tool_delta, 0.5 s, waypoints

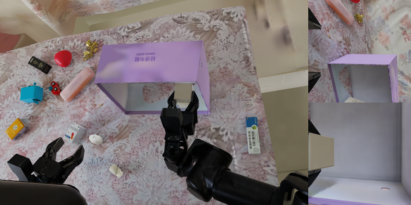R -128 794 283, 10 31 94, 99 1 -11, 48. L -458 720 135, 30 47 83, 94 0 -34, 70. Camera 890, -26 91 31, 96 27 0

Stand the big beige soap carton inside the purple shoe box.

R505500527500500500456 L500500500
